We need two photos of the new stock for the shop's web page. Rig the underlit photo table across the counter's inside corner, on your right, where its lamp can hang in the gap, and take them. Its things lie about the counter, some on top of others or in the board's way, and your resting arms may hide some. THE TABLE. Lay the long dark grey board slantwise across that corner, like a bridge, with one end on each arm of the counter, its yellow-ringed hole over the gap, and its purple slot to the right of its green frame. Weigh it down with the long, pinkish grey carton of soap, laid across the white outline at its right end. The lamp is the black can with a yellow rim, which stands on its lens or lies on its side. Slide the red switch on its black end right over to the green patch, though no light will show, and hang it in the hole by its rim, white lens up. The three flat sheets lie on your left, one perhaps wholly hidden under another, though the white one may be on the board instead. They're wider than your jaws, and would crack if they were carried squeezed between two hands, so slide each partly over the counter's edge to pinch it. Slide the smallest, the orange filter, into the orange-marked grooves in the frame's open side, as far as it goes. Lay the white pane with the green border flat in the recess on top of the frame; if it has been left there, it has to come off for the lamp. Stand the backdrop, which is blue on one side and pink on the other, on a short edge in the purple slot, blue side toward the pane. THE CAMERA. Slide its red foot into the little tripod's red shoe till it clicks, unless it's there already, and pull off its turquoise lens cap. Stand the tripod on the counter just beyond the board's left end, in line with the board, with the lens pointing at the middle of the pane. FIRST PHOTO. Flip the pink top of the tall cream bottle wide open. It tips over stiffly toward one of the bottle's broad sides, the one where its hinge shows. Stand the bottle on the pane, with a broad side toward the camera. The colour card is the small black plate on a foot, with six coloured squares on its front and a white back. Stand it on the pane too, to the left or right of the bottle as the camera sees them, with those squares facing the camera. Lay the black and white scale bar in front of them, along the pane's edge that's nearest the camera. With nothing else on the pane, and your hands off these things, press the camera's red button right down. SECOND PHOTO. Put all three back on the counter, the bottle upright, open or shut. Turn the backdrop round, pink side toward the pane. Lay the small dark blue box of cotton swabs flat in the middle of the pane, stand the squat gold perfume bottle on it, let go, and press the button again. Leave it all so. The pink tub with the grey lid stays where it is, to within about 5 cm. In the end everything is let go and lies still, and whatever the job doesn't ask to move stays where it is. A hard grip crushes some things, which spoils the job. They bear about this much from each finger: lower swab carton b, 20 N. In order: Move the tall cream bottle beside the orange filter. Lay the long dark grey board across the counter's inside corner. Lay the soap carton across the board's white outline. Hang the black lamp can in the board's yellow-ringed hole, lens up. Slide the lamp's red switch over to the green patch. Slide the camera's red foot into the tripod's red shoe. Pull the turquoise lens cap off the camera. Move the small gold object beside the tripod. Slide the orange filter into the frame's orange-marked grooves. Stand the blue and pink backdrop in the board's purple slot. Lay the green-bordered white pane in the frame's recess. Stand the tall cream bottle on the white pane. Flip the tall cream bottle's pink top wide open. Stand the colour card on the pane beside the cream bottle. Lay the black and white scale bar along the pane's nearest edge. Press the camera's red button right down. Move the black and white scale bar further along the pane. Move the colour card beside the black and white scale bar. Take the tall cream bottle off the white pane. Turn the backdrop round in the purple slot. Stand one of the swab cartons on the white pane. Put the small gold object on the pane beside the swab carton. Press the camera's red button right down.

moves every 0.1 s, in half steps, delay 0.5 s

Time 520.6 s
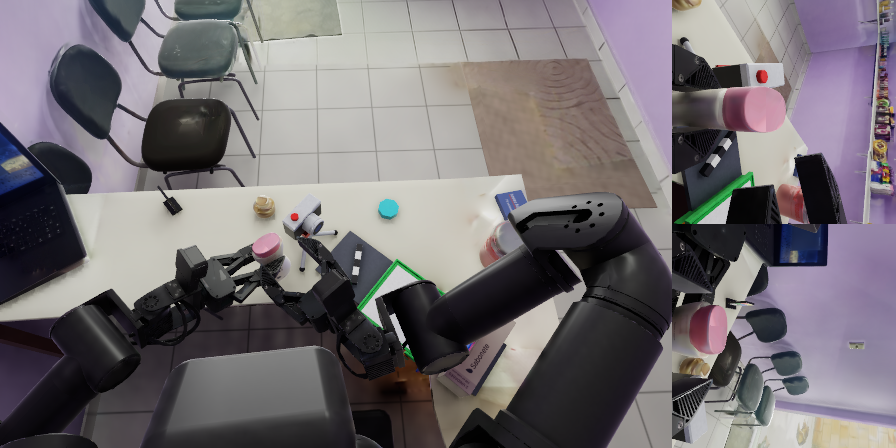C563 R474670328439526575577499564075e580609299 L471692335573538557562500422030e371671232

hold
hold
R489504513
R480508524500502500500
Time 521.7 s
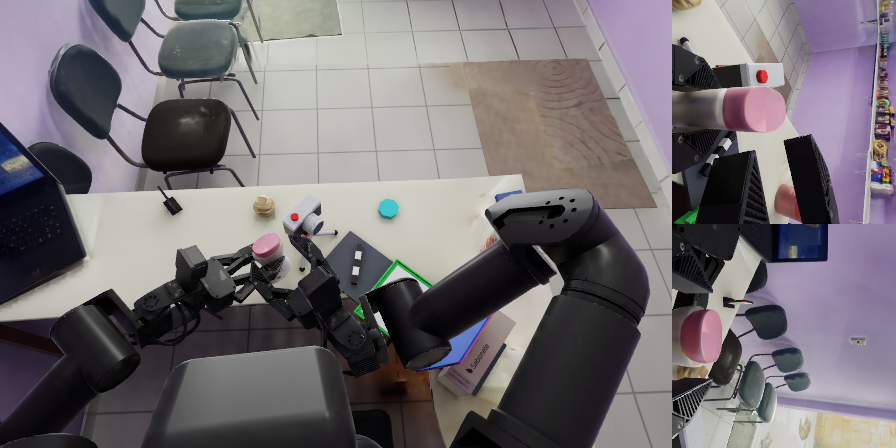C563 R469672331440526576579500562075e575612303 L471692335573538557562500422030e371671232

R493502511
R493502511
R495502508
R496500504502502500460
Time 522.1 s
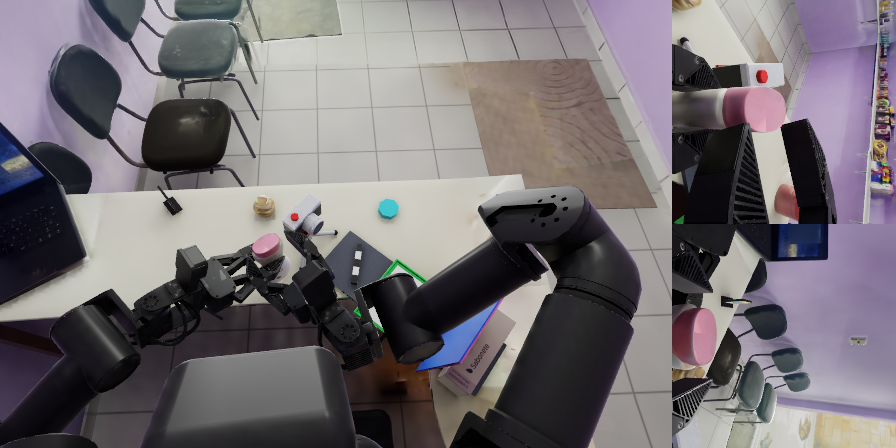C563 R467673333440526576579500562075e573612304 L471692335573538557562500422030e371671232

R498500502502502500460
R498500502500500502460e506508497
R500500502500498500460e510506495
R500500500500500500460
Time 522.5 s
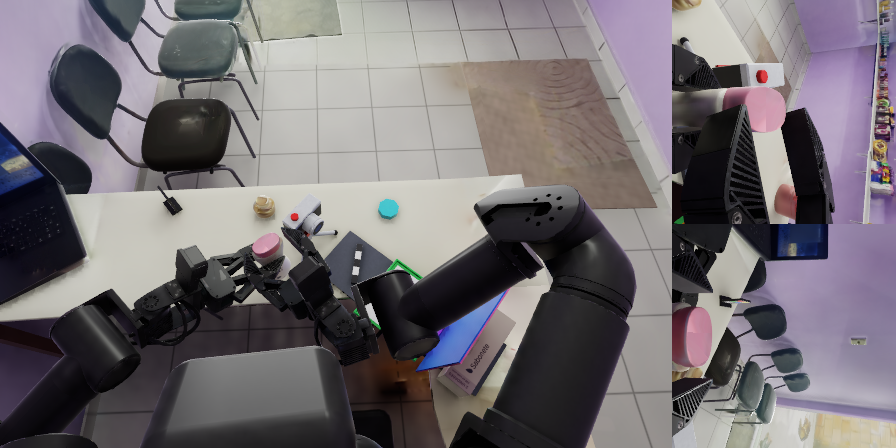C563 R466673335440526576579500562075e572613305 L471692335573538557562500422030e371671232

R500500500500500500460
hold
hold
hold
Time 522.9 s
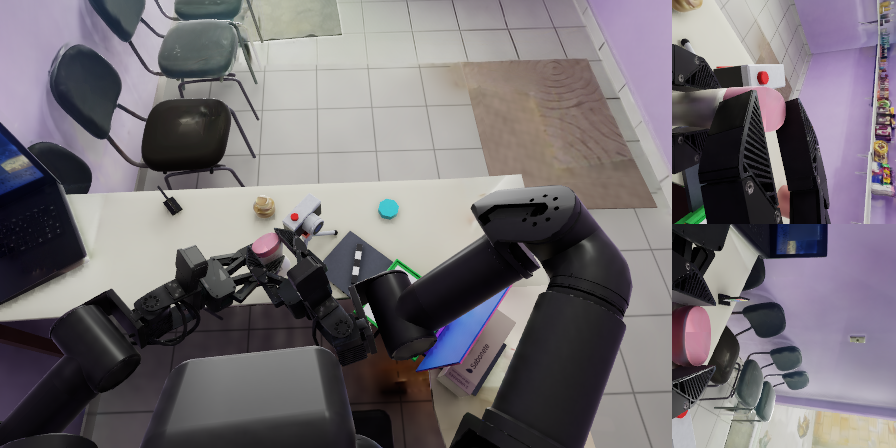C563 R466673335441525577579499561054e571613305 L471693335572538558562500422030e371671232

hold
hold
R496494504494500495490 L495502506513500509490
R493486511487500489490 L491502513526500520490
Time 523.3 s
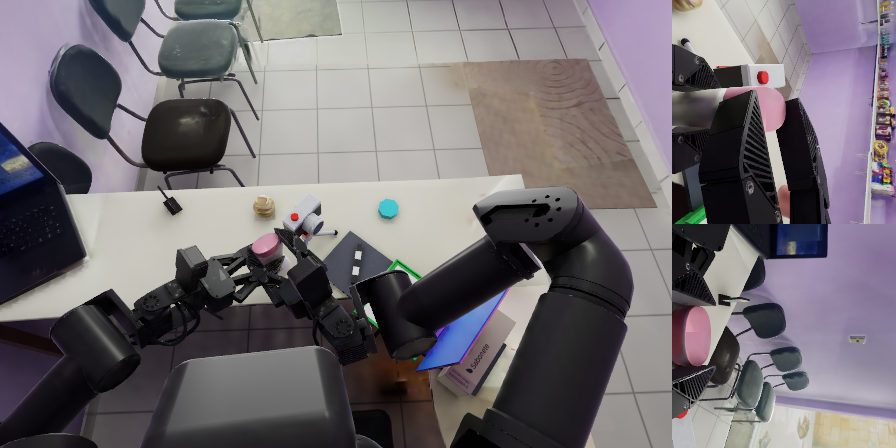C563 R466673335441525576579499561054e572613305 L471693335572538558562500422030e371671232

R493484509487500489490 L491500513528500522490
R495484506487500489490 L493498511528502522490
R495488506487500489490 L493500511528502522490
R495486508489500489490 L493496511530502522490
R495488508489500489490 L493496511528502522490
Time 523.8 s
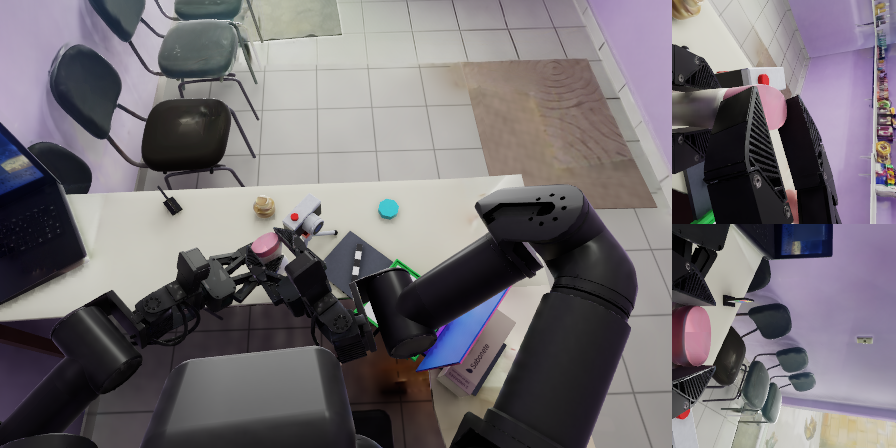C563 R465674336441530575579500561054e572611304 L470693337570538560562508422030e371670232

R495488508489500489490 L495494510528502522490
R495488508489500487490 L495492510530502522490
R493488511489500489490 L495492508528502522490
R495488510496498494490 L498494504517502513490
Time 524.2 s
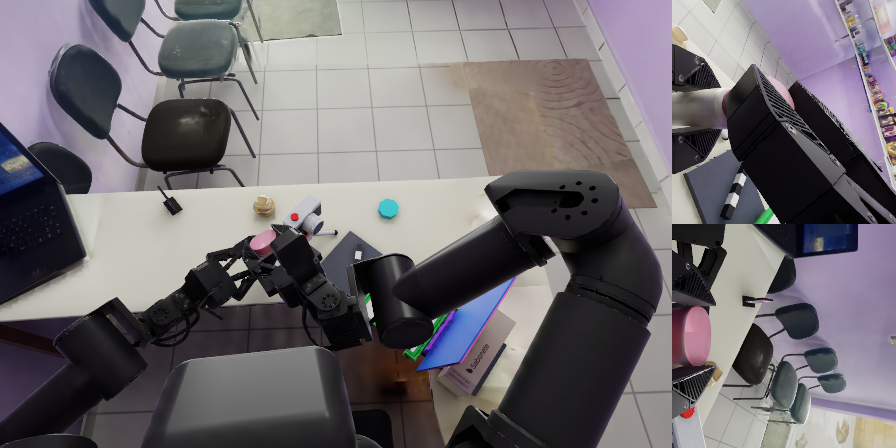C563 R465673337445544571579501561054e571600303 L467693340564535569559535427030e368668233

R495490510496500494490 L500492502515502511490
R495492510491500493490 L498492504519502514490
R495488512495500492490 L499490506519502514490
R495488512496500494490 L500490504517502513490
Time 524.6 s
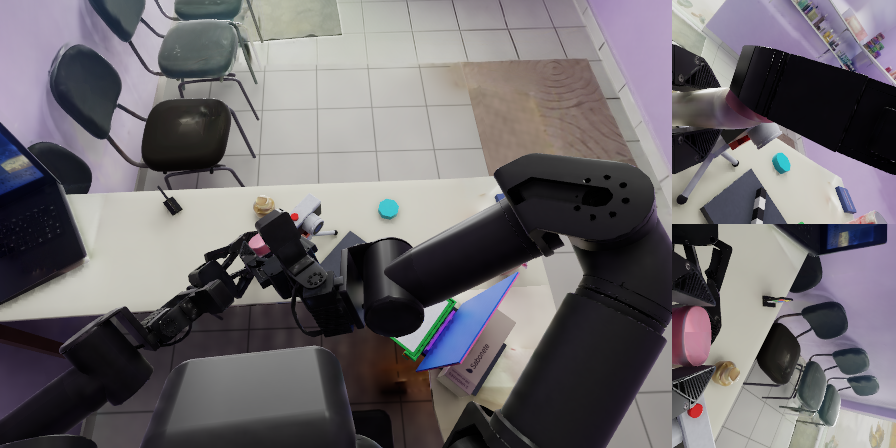C563 R464673337450557565579501561054e569592301 L464692343558530576551558437030e366666234

R495492510496500494490 L502490502517502513490
R495490512496502494490 L502490502517502513490
R495490512496502494490 L502490502515502509490
R495490512498500496490 L502488502513502507490
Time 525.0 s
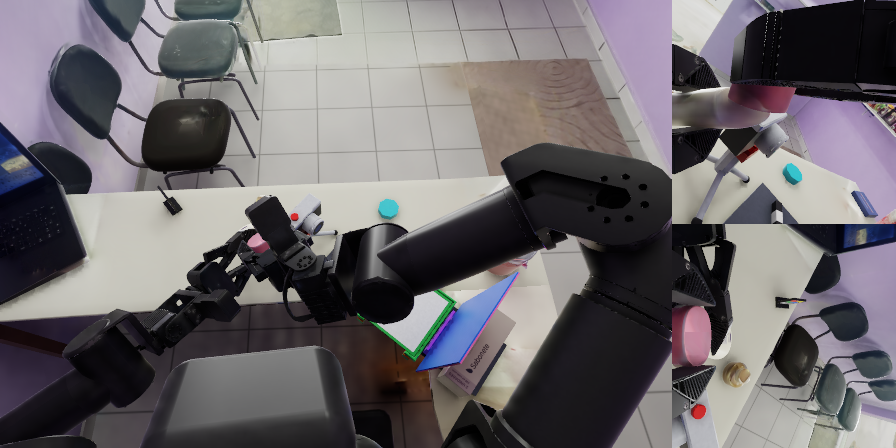C563 R464673337452564560579501562054e568587299 L463691345555526579545571445030e365665235

R495490512498500498490 L504490500513504509490
R497492512498502496490 L504490500513504509490
R497492512498502496490 L504488500513502507490
R495490512498500496490 L504488500513502509490
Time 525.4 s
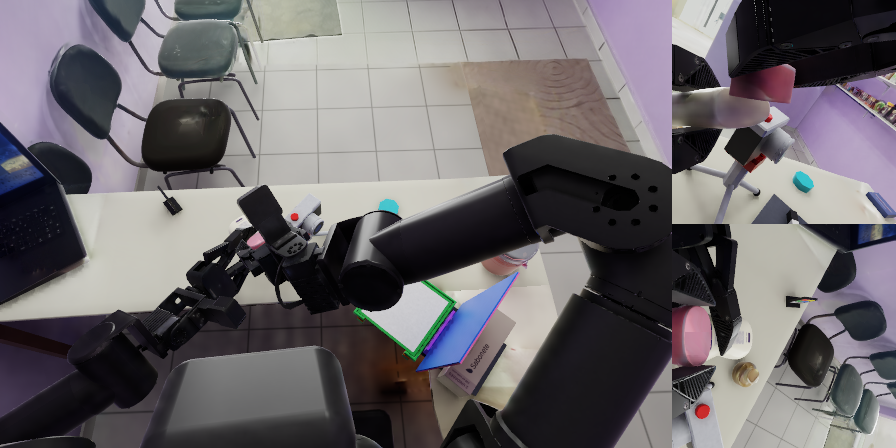C563 R463674337456570556579500562054e566584298 L461690347553522582538580454030e365664236

R497492512 L506490499510502505490
R495490514500502498490 L506490499510502505490
R497492512498502496490 L506488497511502507490
R495490514498500496490 L504486500513502507490
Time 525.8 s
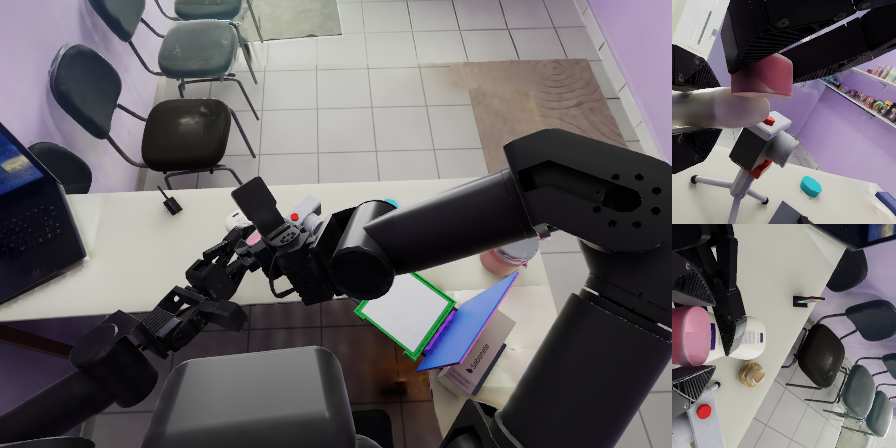C563 R463674338458574553579501562054e564582298 L461689348552519583532586460030e365663237

R495492514498500496490 L504486500515502507490
R495492514498502496490 L506486499515502509490
R497492512 L508488497510504505490
R497490512 L508490495504504502490
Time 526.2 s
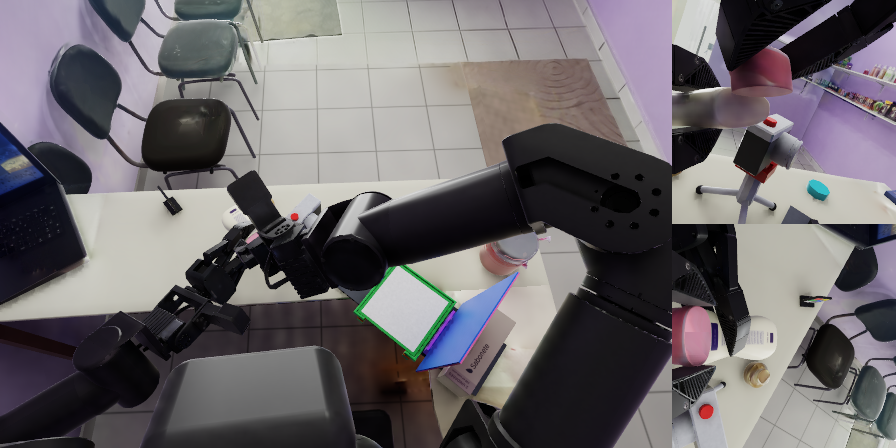C563 R463674338461577550579501562054e563580298 L460688348550517585527590466030e365664237

R497490512 L509492493
R497490512 L510490495
R497492512 L510490495
R497492512 L509490493
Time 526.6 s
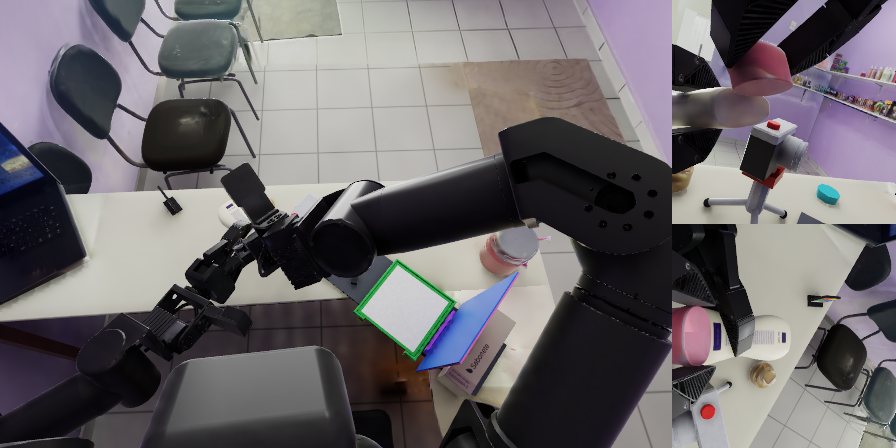C563 R463674338463581546578500562054e561579298 L459687349549513586522594473030e365664237

R497492512 L509492493
R497492512 L509492493
R497492512 L509492493
R497492512 L509492493
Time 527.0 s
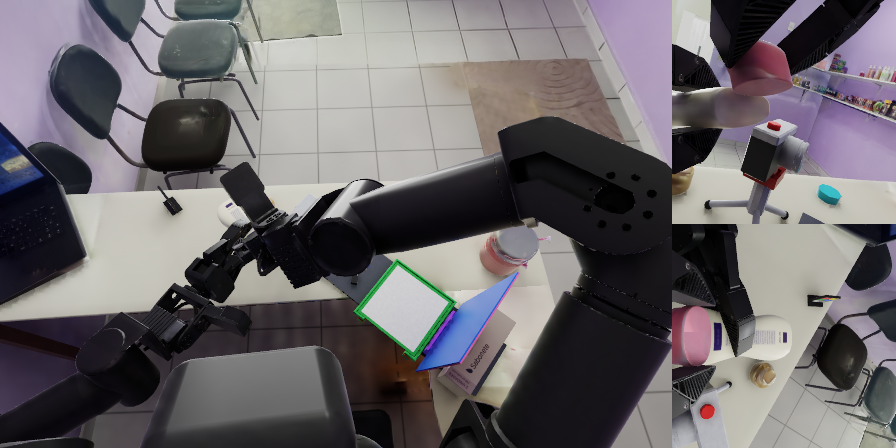C563 R463674338463581546579500562054e560579298 L459687349550513586521594474030e365663238

R497492512 L509492493
R497492512 L509492493
R497492512 L509492493
R497492512 L509492493
R497492512504502502521 L509492493
R497492512504502502521 L509492493
R497492510502502502518 L509492493
R502498504500500500508 L494498504
L494500504
L496500502
L496500502
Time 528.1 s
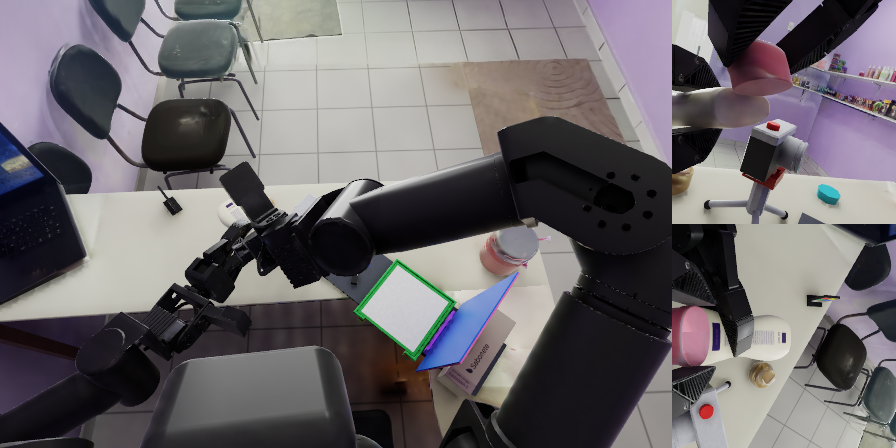C563 R462673339463580547579500562060e560579298 L460687349551513585521594473030e365663238

hold
R504492496 L494498495
R507486491 L491498487
R507484489 L490500481
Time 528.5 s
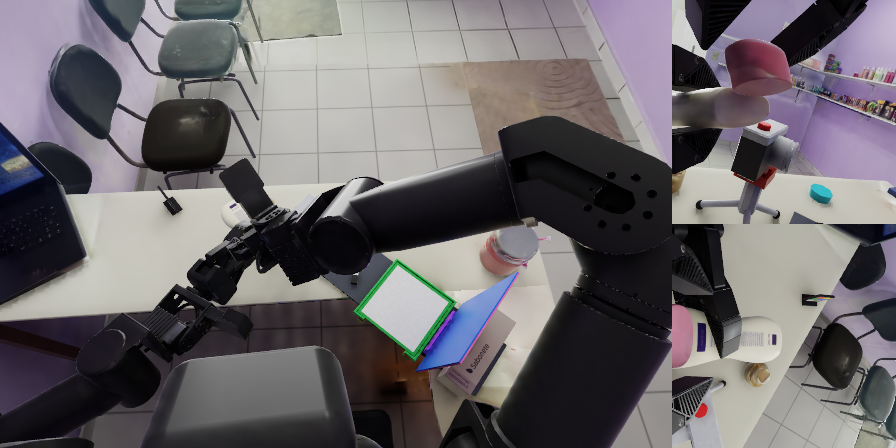C563 R462673340462580548579500562073e560579297 L461686348551512585521594474030e364663237

R505486490 L491500483
R505486490 L493500485
R507488493 L491504487
R508488497 L489508487
R506488496 L491506489
R503490492 L497500488
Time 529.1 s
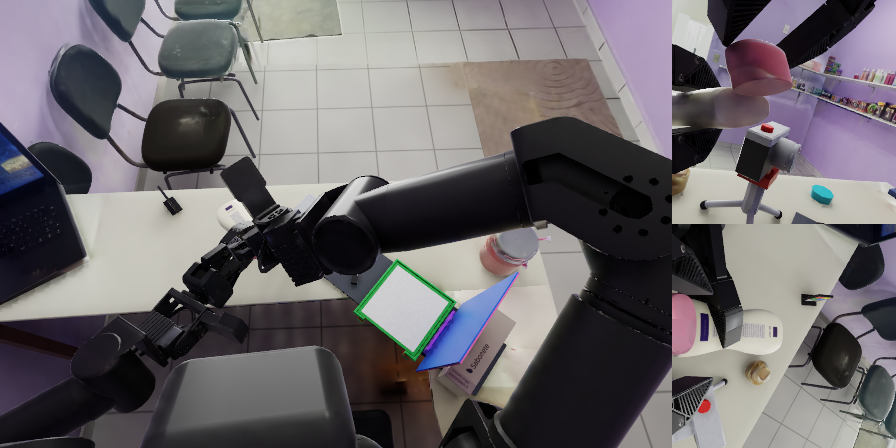C563 R463670339462580547579501562073e562577296 L459685346551511585522594475030e363661236

R503492492 L497500490
R503494494 L495500490
R503494494 L495500492
R501494494 L497500492
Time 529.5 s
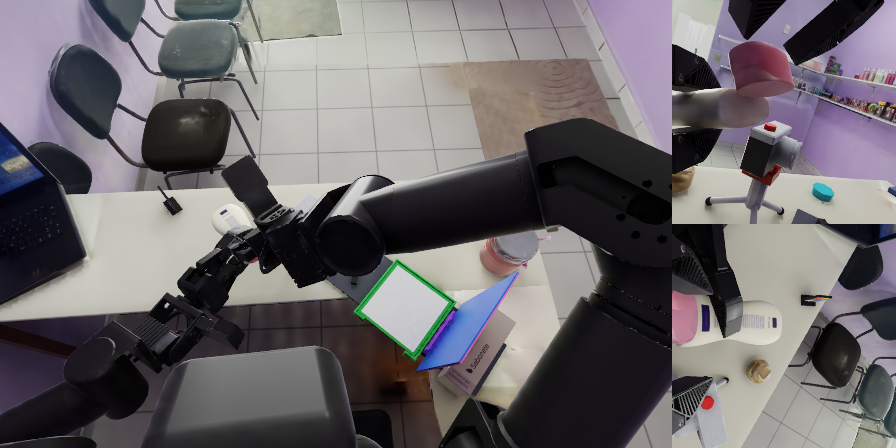C563 R464668338463579548579500561073e564576295 L458685344551512585521594474030e361658235

R501494494 L497500492
R503494492 L497500490
R503494492 L497500490
R501494494 L497500492
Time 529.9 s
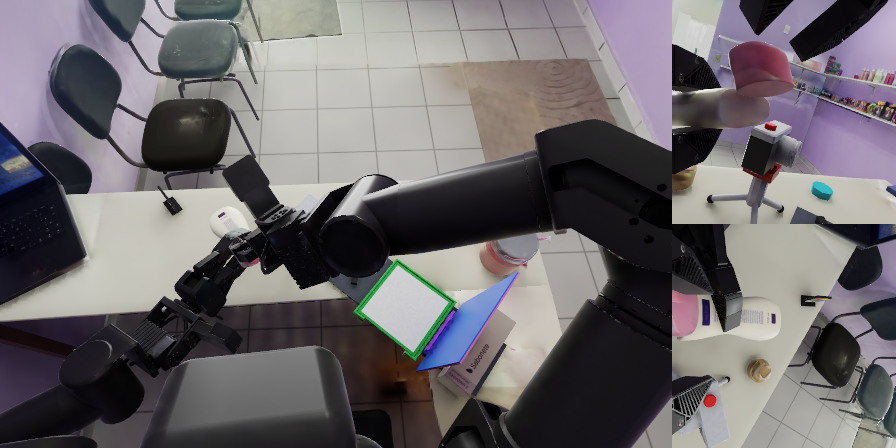C563 R465666337463579548579500561073e565576294 L457685342551512585521594474030e360656234

R501494494 L495500492
R503494494 L495500492
R503494494 L497502492
R501494494 L499500494
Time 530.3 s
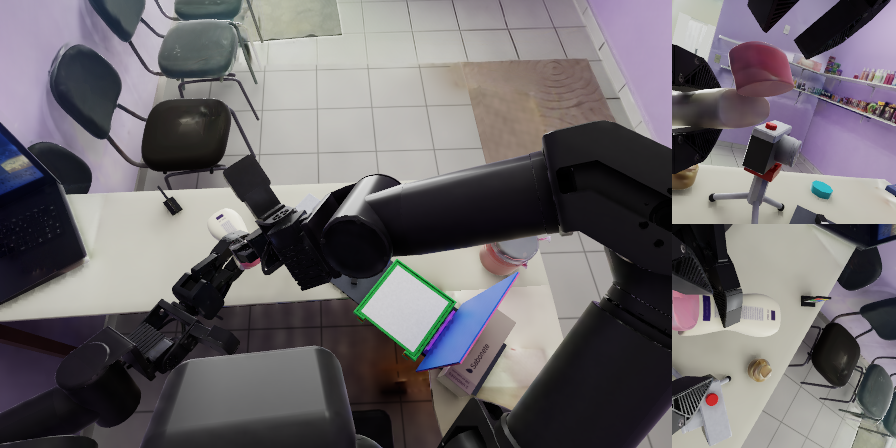C563 R466665336463579548579500561073e566575293 L456685341551512585521594474030e359654234

R500498496 L500500496
hold
hold
hold
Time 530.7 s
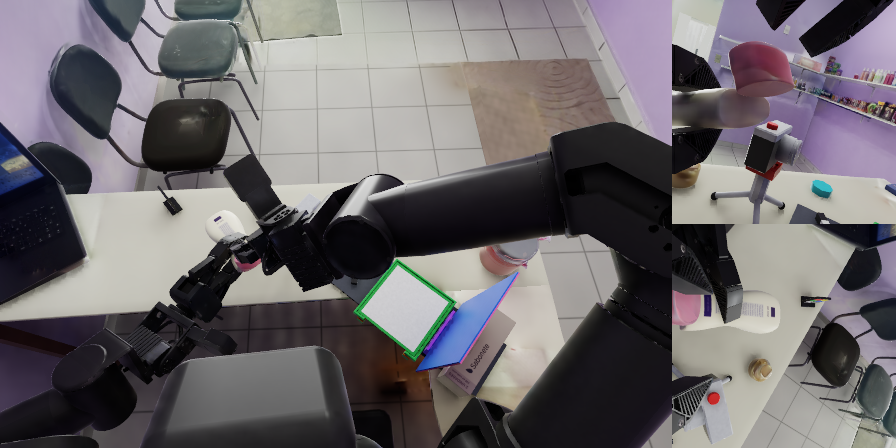C563 R466664335463579548579500561073e566575292 L455685340551512585521594474030e358653234

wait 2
L547514462485514493490e500502502
L645534365452544478490e503504510
L708520276431570468490e501504516
L663484297447560472490e501502516
L567478412479526488490e501500510
L513494485496506498490
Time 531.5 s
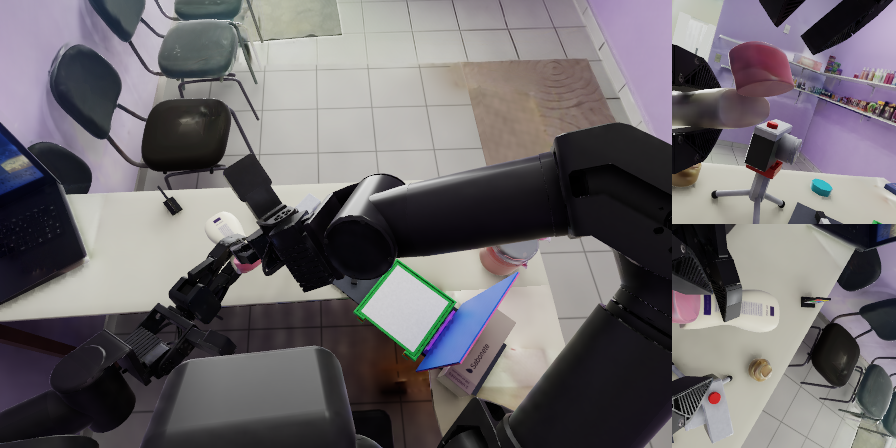C563 R466664335462579548579500562073e567574292 L456686338552513584521594472030e358652234

hold
hold
hold
L502498502500500498490e502502502
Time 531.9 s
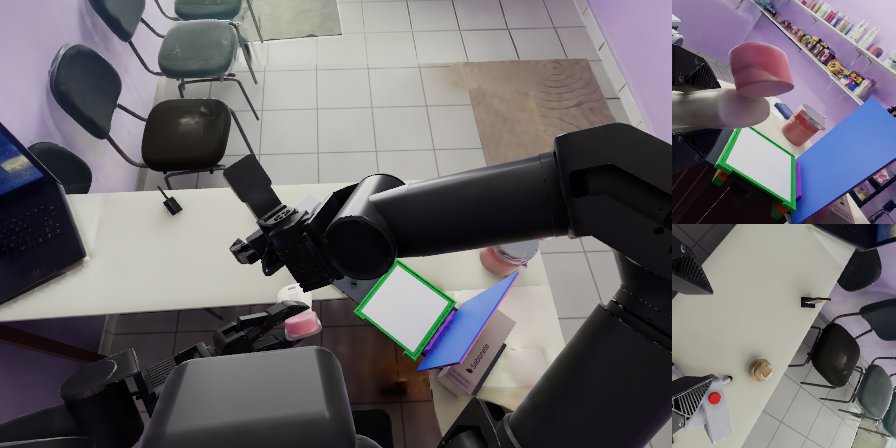C563 R466664335462579548579500562073e567574292 L488688303582528550518571432030e358652236

L507494511497494492490e506512503
L512486527493488485490e513526507
L519480540488484477490e521538512
L524476552486480471490e530546520
L531476556483478467490e538554527
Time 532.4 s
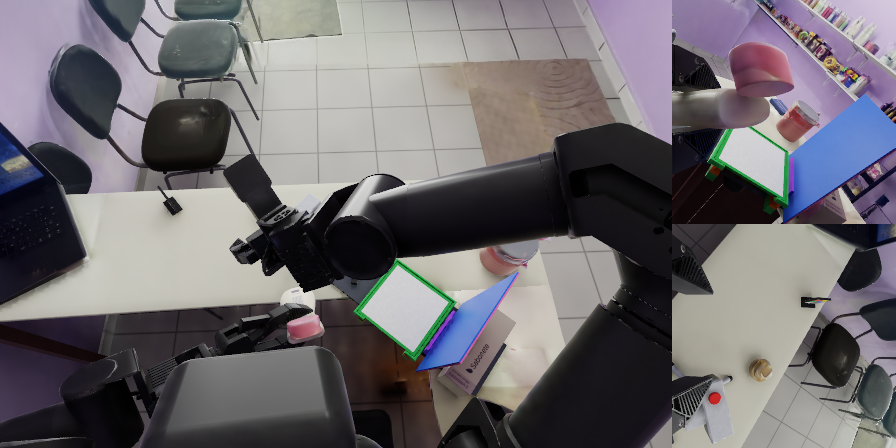C563 R466664335462579548579500562073e567574292 L488688302583528549517571431030e358653236

L539476555479476466490e545558536
L547480552475478468490e554558546
L558484545475482470490e561556555
L569488538474484472490e568552563
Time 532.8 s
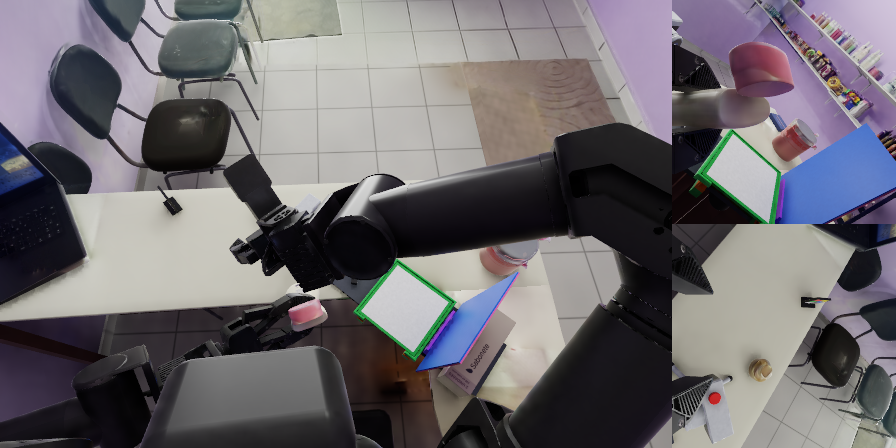C563 R466664335462579548579500562073e567574292 L491685308580521556533562429030e361658238

L580494523472488476490e574546568
L589494509472492480490e578536572
L594496492475498486490e580526573
L596498478477502492490e580516573
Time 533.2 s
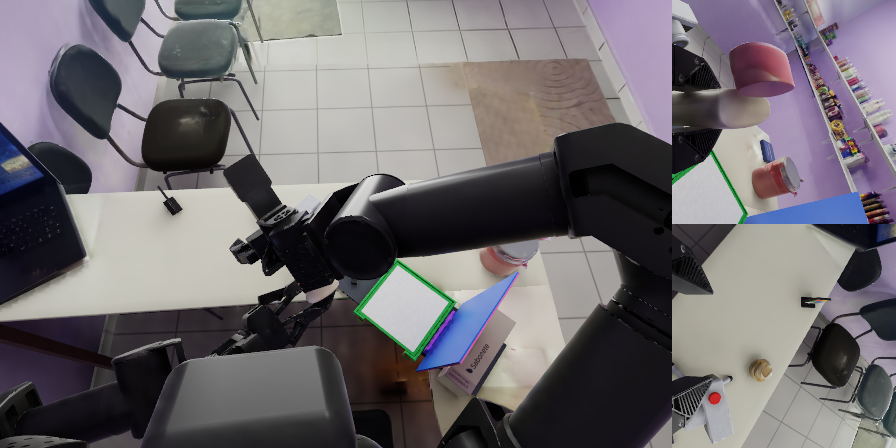C563 R466664335462579548579500562073e567574292 L498683319573515566558538428030e371669246

L594502468478506498490e578508572
L587502461482508504490e576500566
L575500460489508507490e569494558
L565500456491510507490e561490551
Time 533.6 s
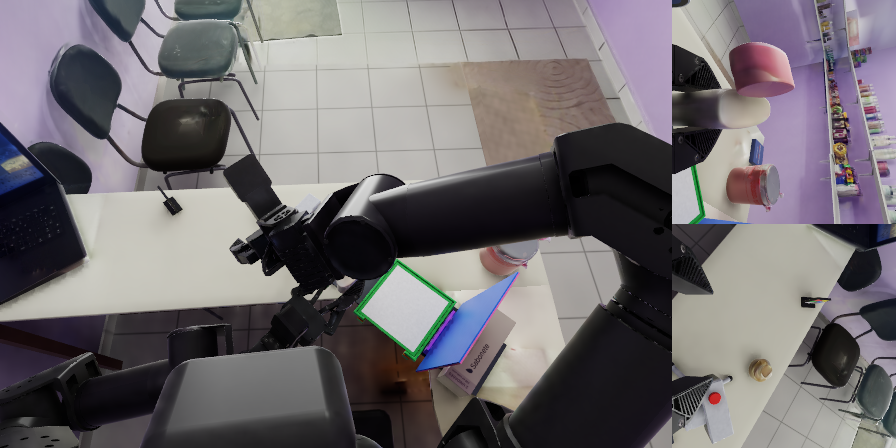C563 R466664335462579548579500562073e567574292 L513685323569520570569512428030e385677259

L551500462493508507490e550488540
L536498471497506506490e537490529
L523496482500506504490e521494516
L511496493e509498507
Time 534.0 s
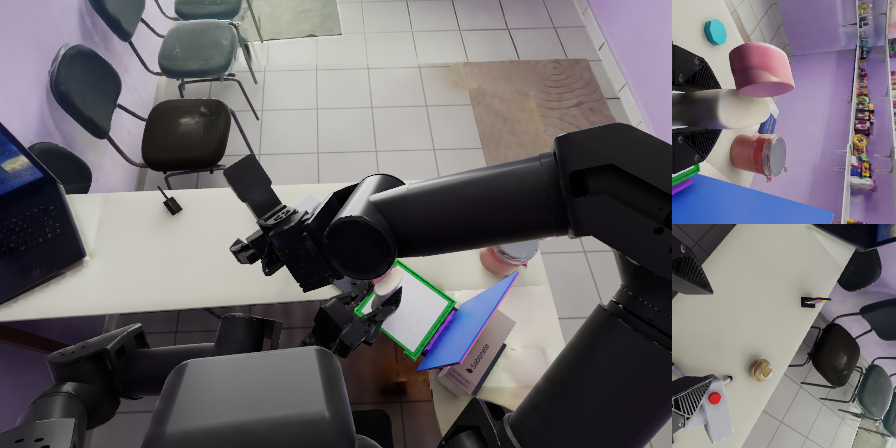C563 R466664335462579548579500562073e567574292 L529688316570532564567500426030e400679271

L504498498
L504500498
L504500498
hold
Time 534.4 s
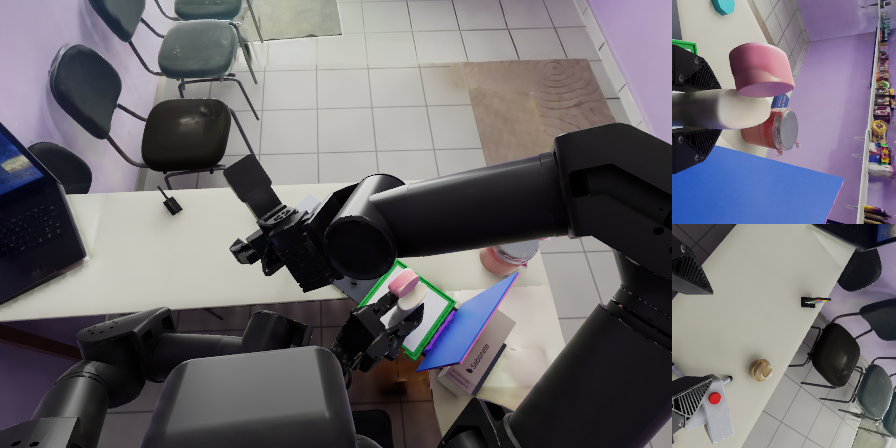C563 R466664335462579548579500562073e567574292 L538689309571538559564499423030e408677279

hold
hold
hold
L500504500
L500508500
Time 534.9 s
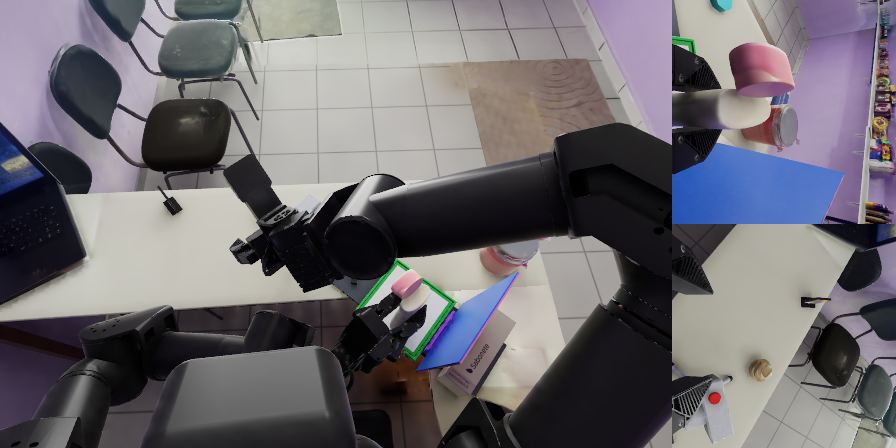C563 R466664335462579548579500562073e567574292 L538689308572538558563500422030e409677279

L500510500500502500490
L498512498
L494512501500502502490
L496510500
L496510502
L496510502
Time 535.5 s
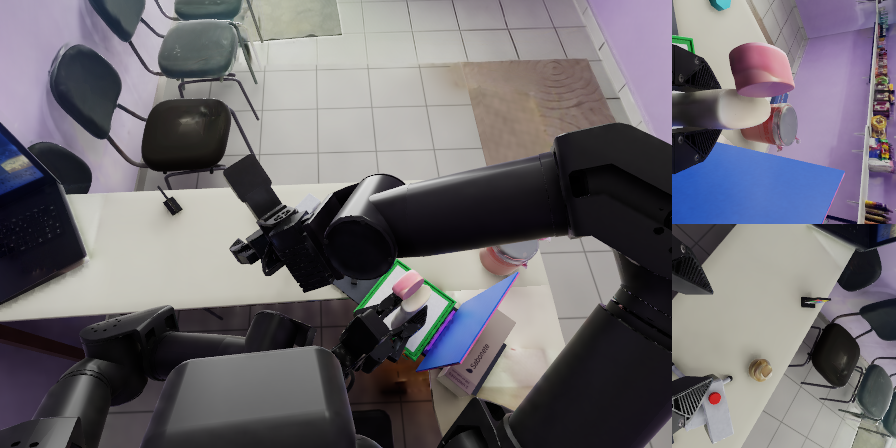C563 R466664335462579548579500562073e567574292 L539689308572538558562500422030e409677279

L496510502498502502490
L498510500
L496508504
L496508504
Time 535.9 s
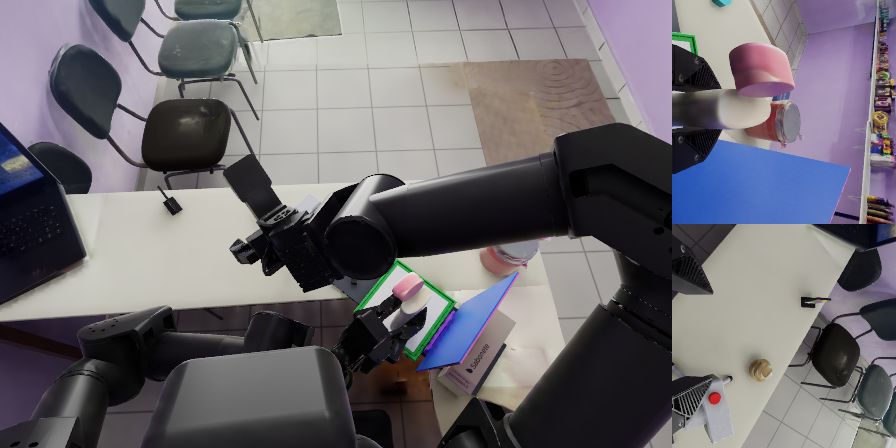C563 R466664335462579548579500562073e567574292 L539691308573538557561501421030e408677279

L496510502
L498510500
L498508500
L498506500
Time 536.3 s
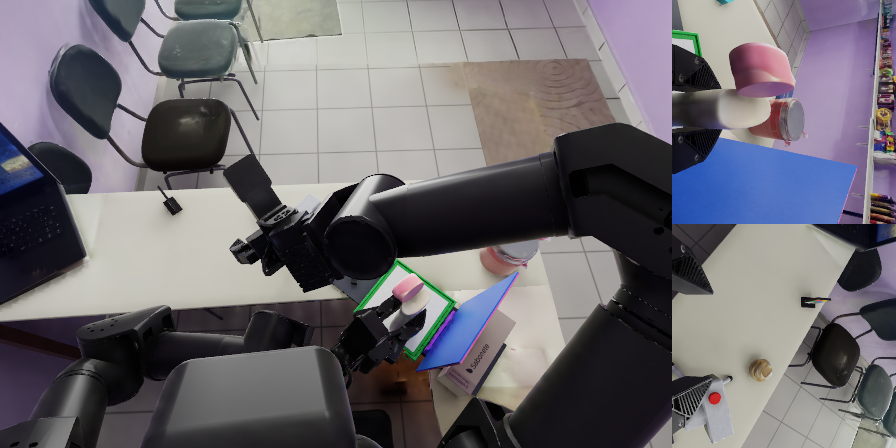C563 R466664335462579548579500562073e567574292 L539692308573539555560501420030e408677279

L498504500
L496504500
L496504500
L498504498
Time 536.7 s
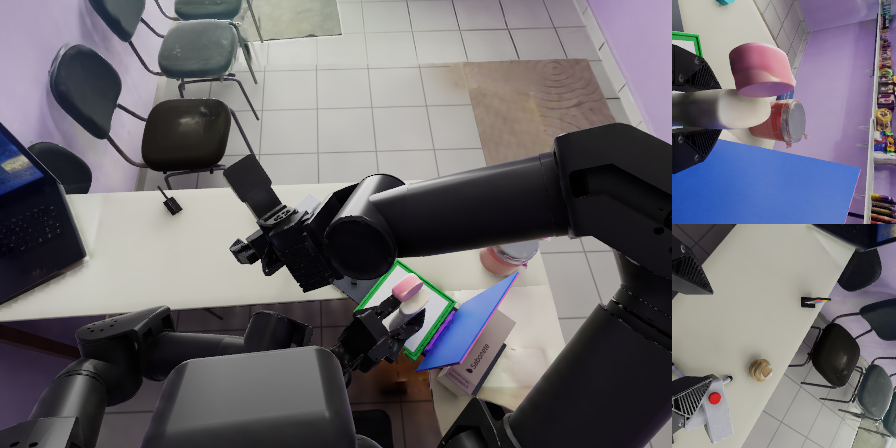C563 R466664335462579548579500562073e567574292 L539693308573539556560501420030e408677279

L498504498
hold
L498502500500500500529
L498502500500500500529
L500502500500500500525
L502500498500500500511
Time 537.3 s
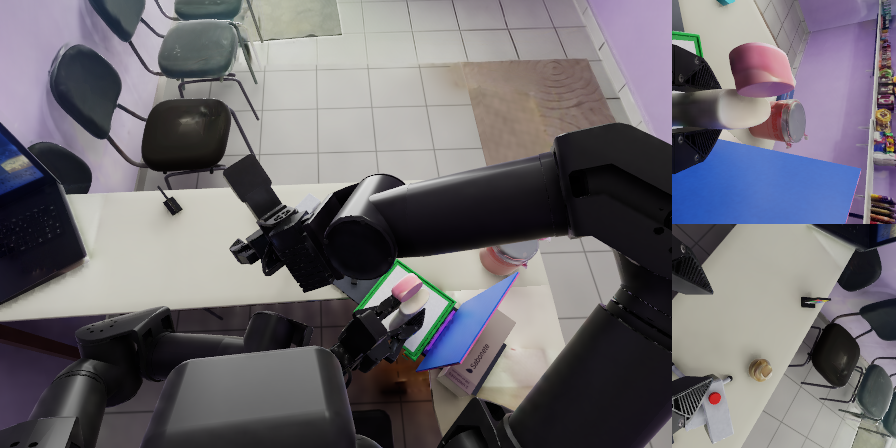C563 R466664335462579548579500562073e567574292 L539694308573539556560501420030e407677279

hold
hold
hold
hold
L491494493500500500515
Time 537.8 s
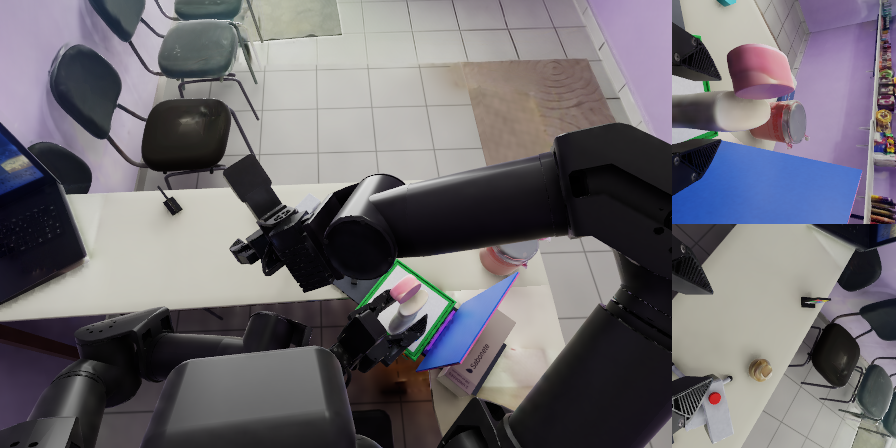C563 R466664335462579548579500562073e567574292 L538694308573539556560501420055e407677279

L483490487500500500515
L479492486500500500511
L479494488500500502505
L479494488
L481492490
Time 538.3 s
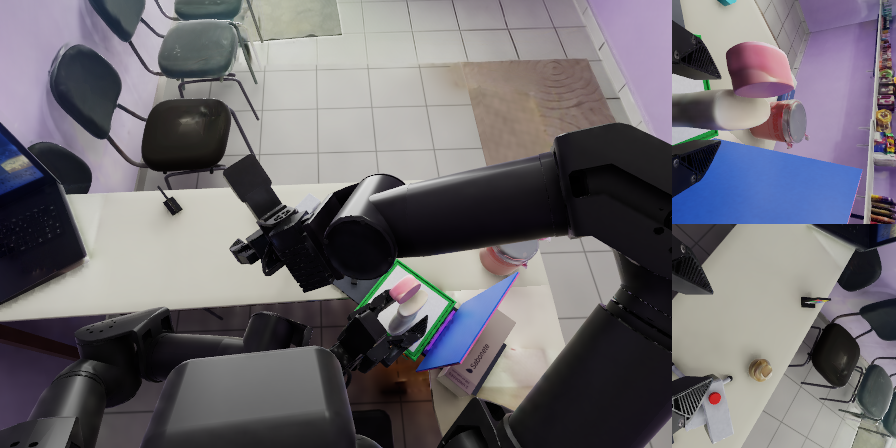C563 R466664335462579548579500562073e567574292 L538693308573539556560501420058e407677279

L485494493
L487496493
L487496493
L487498493
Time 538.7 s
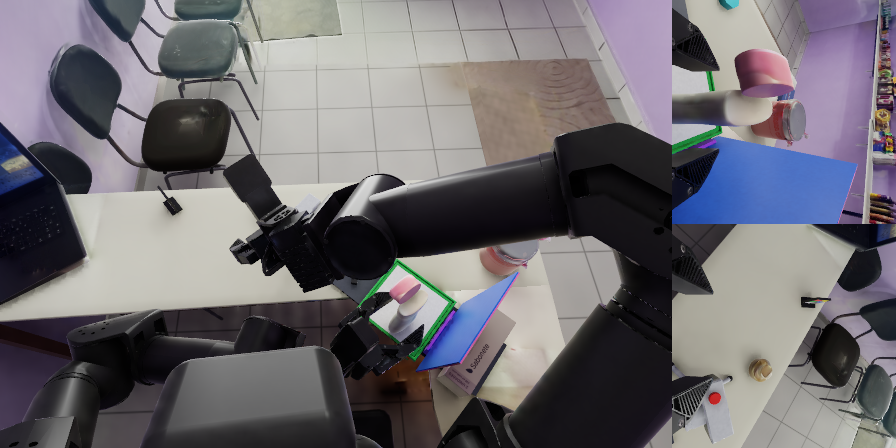C563 R466664335462579548579500562073e567574292 L535691305573539556560501420071e404676278

L487498493
L488498495
L490498495
L492498497
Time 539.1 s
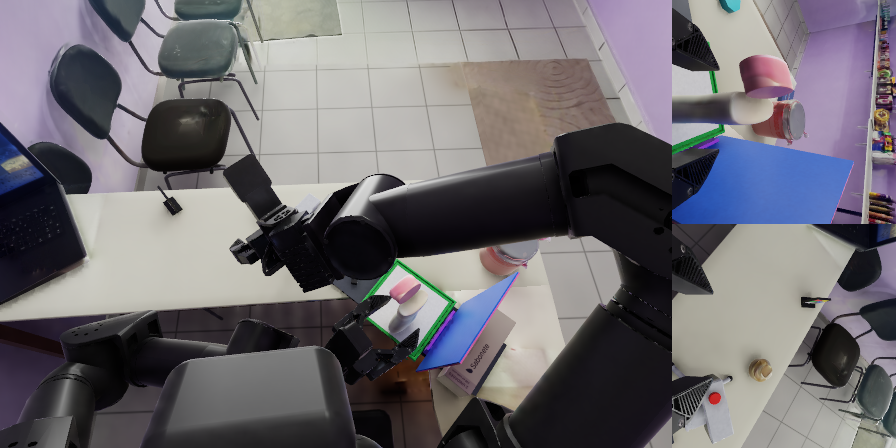C563 R466664335462579548579500562073e567574292 L532690303573539556560501420071e402676277

L492500497
L492500497
L492500497
L492498497
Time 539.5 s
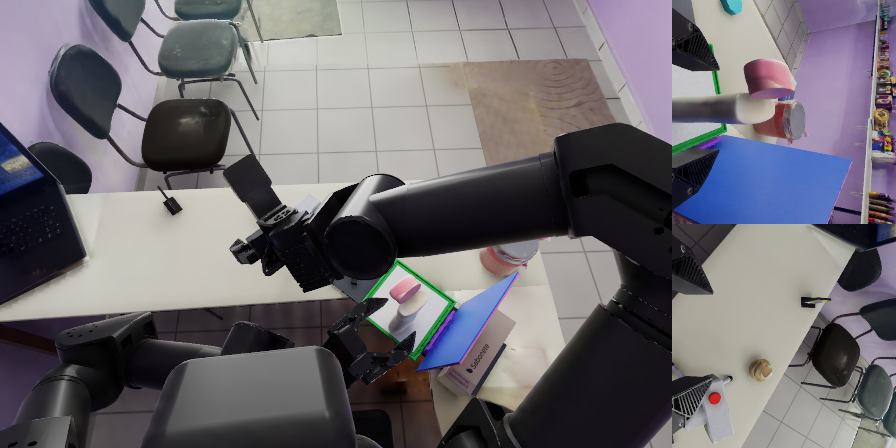C563 R466664335462579548579500562073e567574292 L530689302573539556560501420071e400676277

L492500495
L492500497
L492500497
L492498497
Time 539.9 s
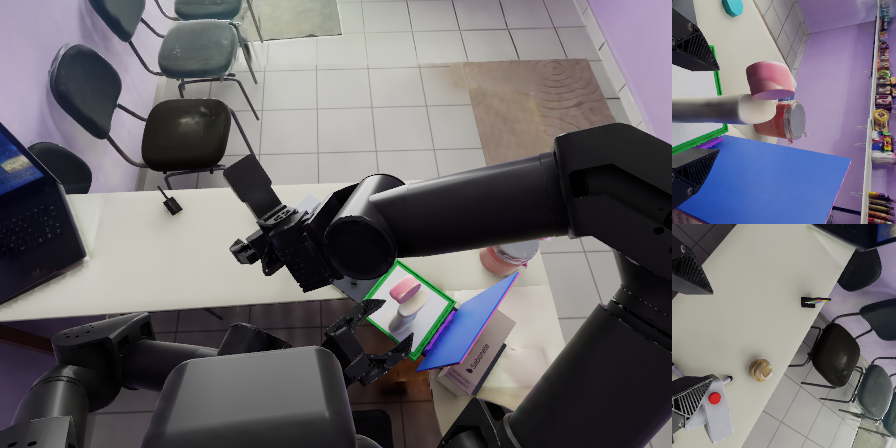C563 R466664335462579548579500562073e567574292 L529688301573539556560501420071e399675277

L492498497
L492500497
L494500499
L496502498
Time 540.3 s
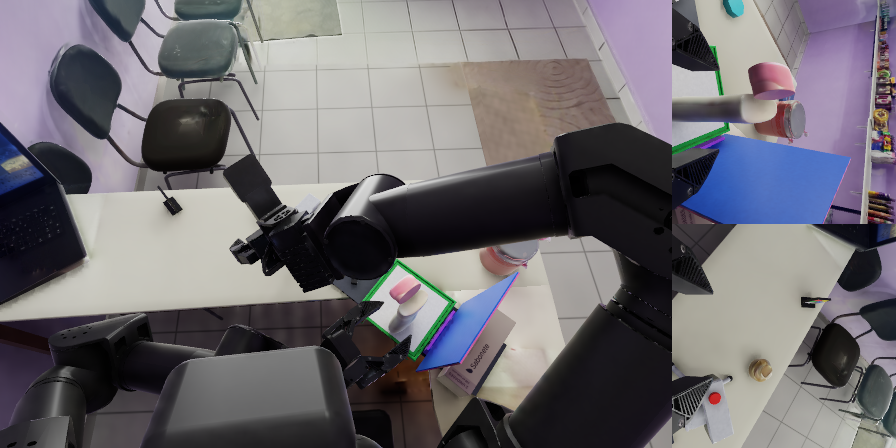C563 R466664335462579548579500562073e567574292 L528688300573539556560501420071e398675276

hold
hold
hold
hold
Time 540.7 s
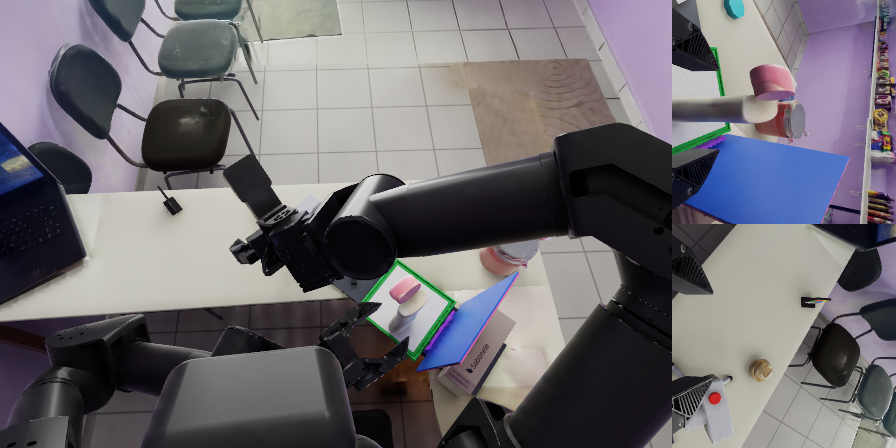C563 R466664335462579548579500562073e567574292 L527687299573539556560501420071e397675276

hold
L494508501e492496499
L482532502494504503500e470486499
L460562501487508507500e444468497
L433584512481508510500e419450493
L409592520479506510500e404436484
L388588530477500508500e399424474
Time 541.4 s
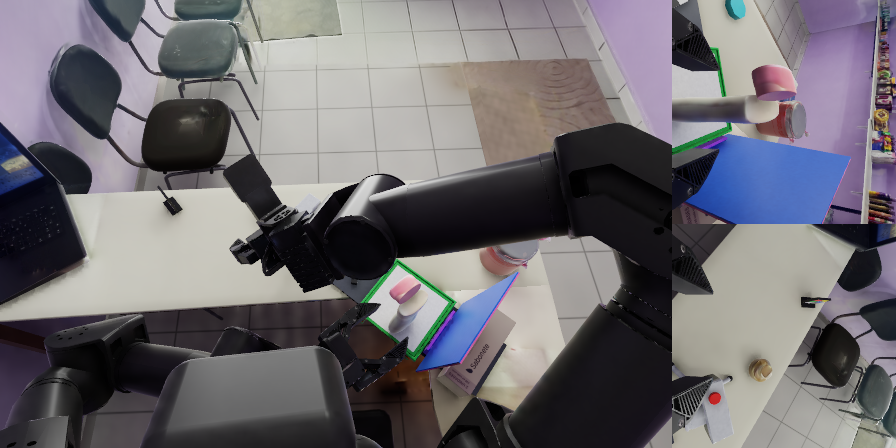C563 R466664335462579548579500562073e567574292 L526688299573539556560501420071e396674276

L374574535476496506500e400416462
L367556541480492502500e408414452
L373534545484490497500e423418446
L387520540488488497500e439430447
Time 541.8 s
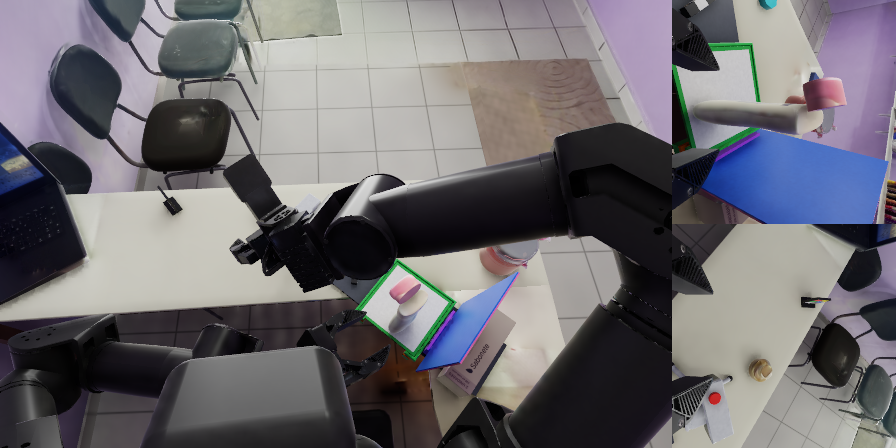C563 R466664335462579548579500562073e567574292 L518700298575547545555493416071e385668274

L411506536494488497500e458446455
L444500523496494498500e476466472
L475500514e491486489
L493498509
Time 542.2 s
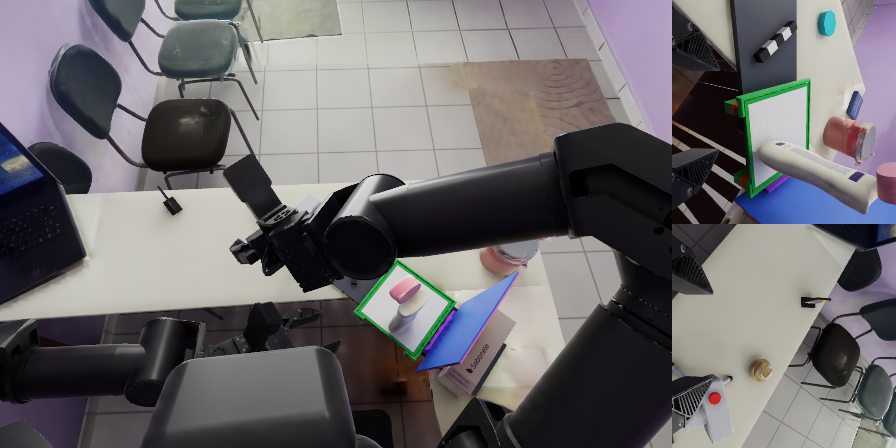C563 R466664335462579548579500562073e567574292 L495713302575555537555478419071e366653266

L498498504
hold
hold
hold
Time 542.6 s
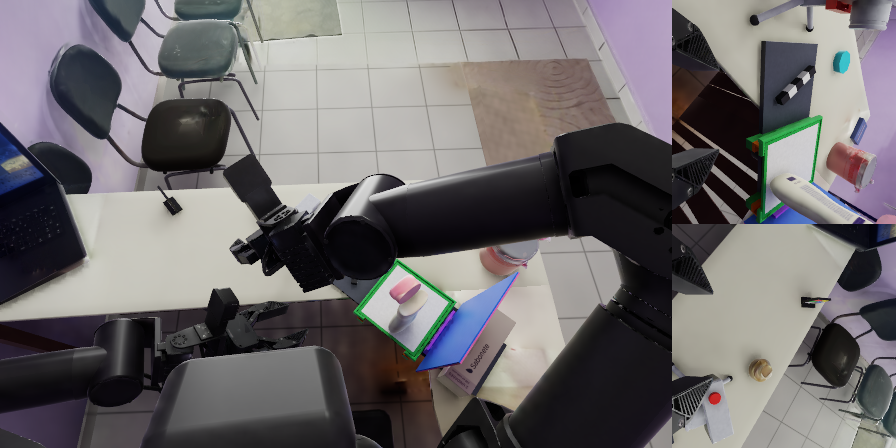C563 R466664335462579548579500562073e567574292 L480715307575555538559473424071e358643259

L491504513e500498500
L468514545506500505500e498492502
L432524592513500511500e496482502
L393524634515498517500e492474505
L353516665516496521500e492466503
L323494682518494521500e490462503
L297468684518490521500e490460499
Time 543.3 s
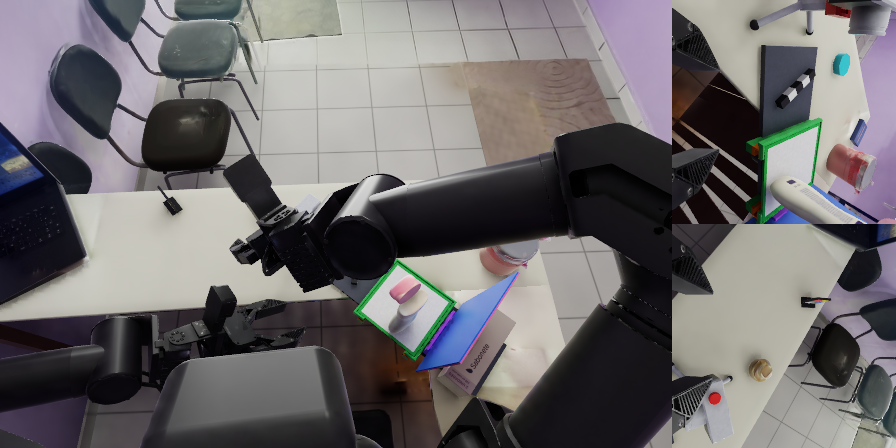C563 R466664335462579548579500562073e567574292 L479715309574555538559473423071e358642258

L282440671516488521500e490460497
L282418651513484517500e492462495
L295406620511484511500e491468493
L323408587511486507500e493474493
